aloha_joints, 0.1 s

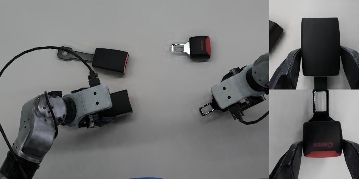R joints -40 -63 47 19 2 -17 74, 242 -211 37, -12 32 -94, 94 35 0, 51. L joints -21 39 -23 -14 1 35 -64, 247 51 39, 11 -70 -71, -99 -15 0, 49. Camera 88 10 964, 20 -2 -98, -10 -100 0
[-0.372, 0.685, -0.408, -0.250, 0.023, 0.612, -1.123, 0.60, -0.702, -1.096, 0.828, 0.339, 0.036, -0.293, 1.288, 0.62]

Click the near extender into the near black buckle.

[-0.405, 0.657, -0.449, -0.230, 0.036, 0.610, -1.123, 0.41, -0.681, -1.099, 0.821, 0.260, 0.050, -0.171, 1.255, 0.42]
